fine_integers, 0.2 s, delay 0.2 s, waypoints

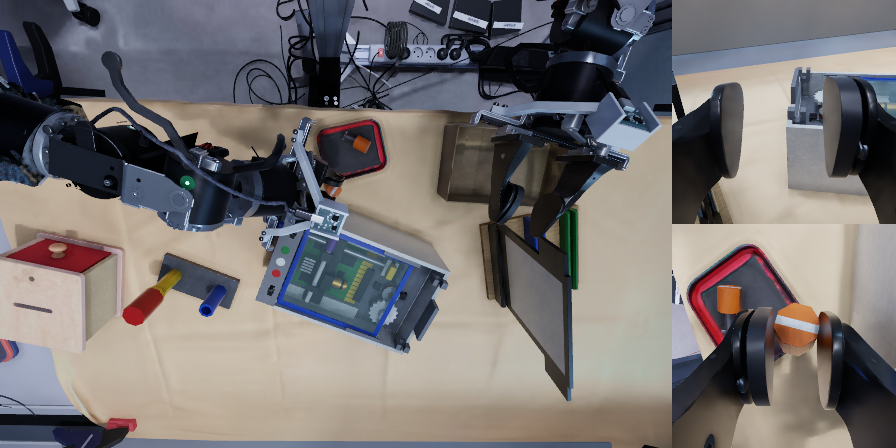R 248 -13 112, 19 59 -78, 93 -35 -4, 21. L 257 191 214, 95 -26 18, -27 -96 1, 39. Camera 148 1 553, 32 -1 -95, -1 100 -2
24797,-1345,11171,-21801,-14858,-7231,2058,25680,19086,21407,18693,-2499,22389,3895

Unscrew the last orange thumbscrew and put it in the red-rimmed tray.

22379,1037,4771,-25652,-13894,-4883,0,25750,19018,21324,18671,-2605,22366,4010
